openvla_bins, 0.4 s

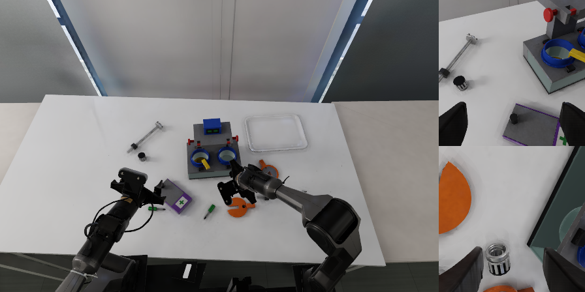R 74 136 967, -7 20 98, -45 -88 14, 52. L -225 108 829, 18 -41 89, 95 30 -6, 81. Camera 960, 1 -55 -84

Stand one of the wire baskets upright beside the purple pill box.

138 127 134 129 136 116 132 128 128 128 128 128 128 207
